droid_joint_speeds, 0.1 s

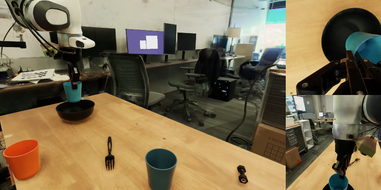R joints 15 12 8 -130 9 145 24, 501 233 170, 0 15 -99, 15 98 15, 3. Camera 265 -474 351, 64 71 -31, 75 -67 1

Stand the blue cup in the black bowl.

[0.00, 0.03, 0.00, 0.00, 0.00, 0.03, 0.01, 1.00]
